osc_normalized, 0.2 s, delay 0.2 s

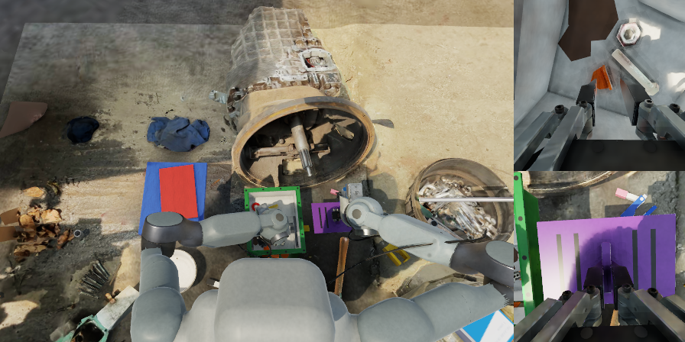R 399 -248 220, 26 5 -97, 7 -100 -4, 8. L 333 -10 49, 0 3 -100, 43 -90 -3, 26. Camera 7 17 1583, 38 1 -93, 2 -100 -1

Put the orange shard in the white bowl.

[0.000, 0.000, 0.000, 0.000, 0.000, 0.000, 1.00, -0.004, 0.003, -0.012, 0.000, 0.000, 0.000, 0.49]
